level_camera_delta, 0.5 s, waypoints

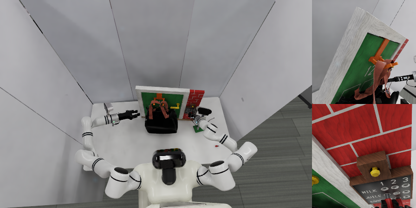R 249 1186 571, -17 71 68, 95 30 -7, 12. L -155 1046 515, 88 30 37, 48 -45 -75, 36. Camera 1371, -2 87 49, 100 2 0

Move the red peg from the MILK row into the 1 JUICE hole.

R499500503500501500488 L500500500
